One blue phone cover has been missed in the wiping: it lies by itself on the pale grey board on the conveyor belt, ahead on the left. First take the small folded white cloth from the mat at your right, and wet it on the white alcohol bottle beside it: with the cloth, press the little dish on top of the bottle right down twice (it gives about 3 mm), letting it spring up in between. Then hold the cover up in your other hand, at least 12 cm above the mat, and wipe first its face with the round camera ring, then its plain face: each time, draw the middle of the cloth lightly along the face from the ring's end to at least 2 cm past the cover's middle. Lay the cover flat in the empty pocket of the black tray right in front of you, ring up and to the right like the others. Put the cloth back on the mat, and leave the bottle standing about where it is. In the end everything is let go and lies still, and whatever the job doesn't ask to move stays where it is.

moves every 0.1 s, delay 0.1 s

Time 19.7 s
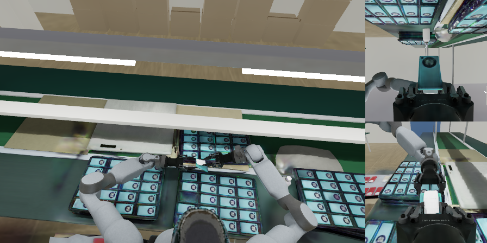C551 R539764382411545504505501600032e642736295 L535766381600500496504499600055e402725325

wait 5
R518491497500502499500 L499500500494495498490
R536483493 L497501499488490495490
R558486487499509497500 L493506492477485492490
R568495482498515495500 L492508489469481489490e478515464
R574508476496518494500 L492511482462478489490e476513458
R572513474496518494500 L492510480458477489490
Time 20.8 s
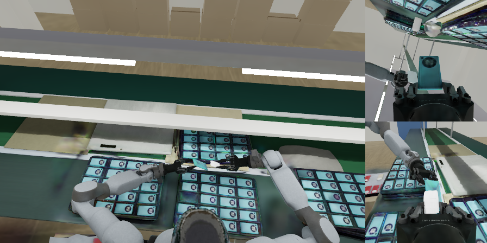C551 R566760374415549519523503597032e653724274 L530770382595493531475544586055e394728313

R573520472496518493500 L493509476456479490490
R572522472496518493500e511444438 L494511474454481490490
R571526472495518493500e503437448 L495511473454483489490e487497473
R570529472495518493500 L495512473454484489490e490498477
R570534471494518494500 L493513474453486490490
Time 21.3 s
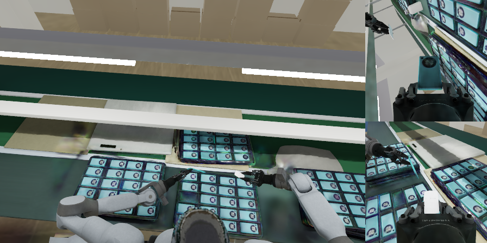C551 R602770361431559541554504584032e658698247 L523779373577522560465593510055e386727300

R569536471494518494500e490442484 L493513476453488491490
R568540472495519494500e490450494 L492516477453489492490
R568543472494518493500 L492516479453491492490
R565548472494518494500 L490521481453493492490e500502497
R564548475495518494500 L486524485453493493490e503510501
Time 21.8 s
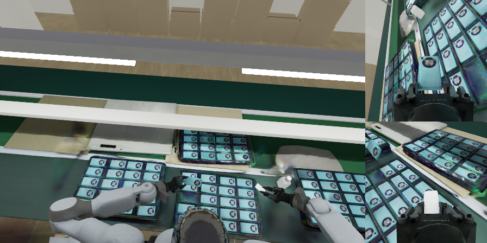C551 R631786349450567554576504565032e654679240 L519789361572558539480570432055e384724298

R558553476495517494500 L484535485451493498490
R554557479496516495500 L483542486451494503504
R540556483497512497500 L485548492468495504500
R531554487497509497500 L487554496483496504490
R519542493498505498500 L491547491491499502490e509520499
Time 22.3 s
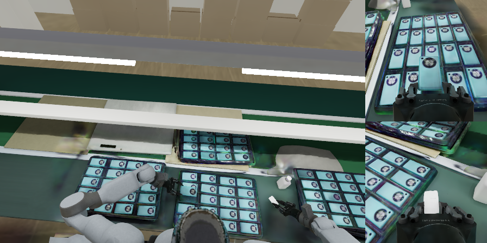C551 R658814338473574561591500541032e656685243 L512811352568573494489503401055e389732304

R511533495 L496535496e507518497
R507517499 L497517501500500500504
R503507499 L499506501
R501502499 L499501500500500500490
hold
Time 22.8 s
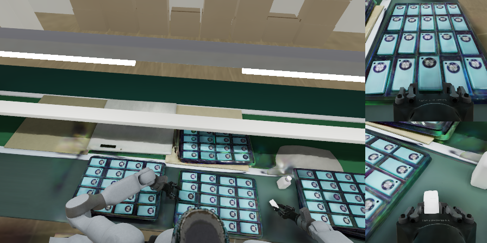C551 R661822337474575561592500539032e658692245 L511820351567573492489500401055e392737304

hold
R500507499 L504505500501500500504
R500513500 L508510500
R500517500 L509515498500500501490
R501518499 L507518499
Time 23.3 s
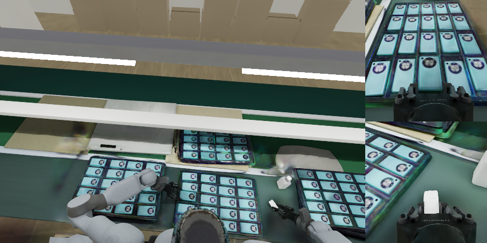C551 R661825337474575561592500540032e658694246 L513822351567574493489501401055e393739304

R501515499 L503517499
R501513499 L500514499500500501504
R501508499 L499509500
R501505499 L500506500500499501490
R501502499 L500503499
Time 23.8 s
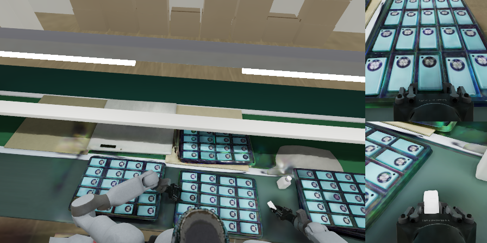C551 R661831337474575561592500540032e658699247 L514828351567574493489501401055e395742305

L500502499
L499501499500500500504
hold
L500501499500500500490
hold
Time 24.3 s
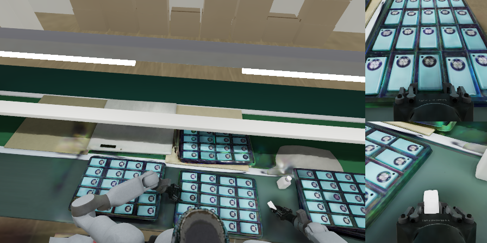C551 R661831337474575561592500540032e658699247 L514828351566574494489501401055e395742305

hold
R500501500500500500516 L499501500500500500514
R500500500500500500516 L499501500500500500505
R501494498500500500512 L500494500
R501488497 L500488499
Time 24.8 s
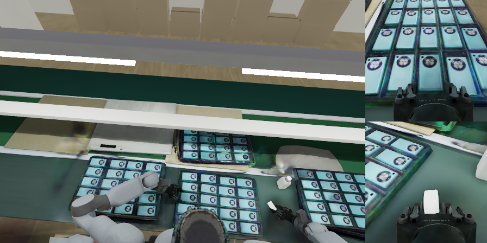C551 R661831337474575561592500540046e658698247 L514828351566574494489501401061e395741305

R503477495500500500507 L498475500
R503471492500500501506 L496465502
R505465490500500500523 L488459504501500500517
R505462488500499500520 L482458502500501500517
R504467490500499500522 L480467503501501499517
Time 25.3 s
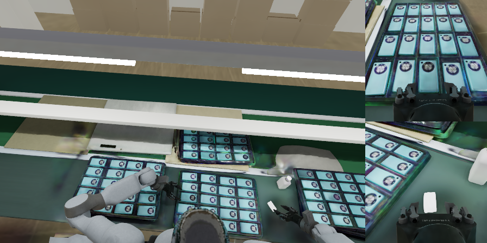C551 R663819332474575560592500540063e657688245 L510815350566575493489500401068e391736303

R504474493500500500512 L482476503501500499507
R499485497501500501506 L490488501
R499493500 L499493502
R498498501 L503497500
R498498502 L502497500
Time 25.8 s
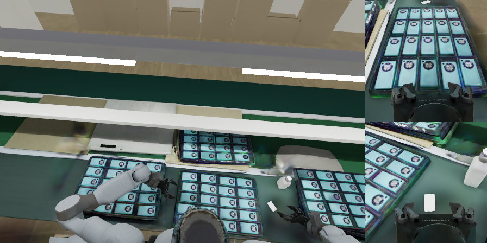C551 R664811329474575560592500540079e655680243 L504808351566575493489501401080e386729300

R498498502 L502497501
R498498502 L502497501
R499498502 L502498501
hold
hold
hold
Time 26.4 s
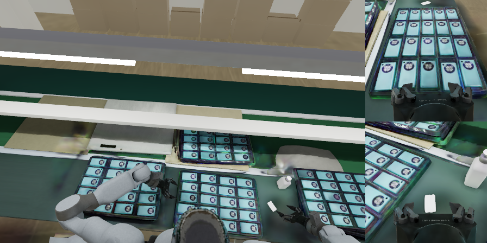C551 R664811330473575560592500540079e655680243 L504807351566575493489501401080e387729300

hold
hold
hold
hold
hold
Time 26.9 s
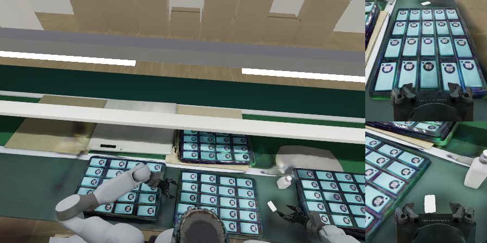C551 R664811330473575560592500540079e655680243 L504807351566575493489501401080e387730300

hold
hold
hold
hold
hold
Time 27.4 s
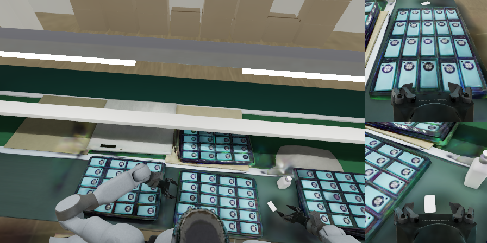C551 R664811330473575561592500540079e655680243 L504807351566575493489501401080e387730300

done
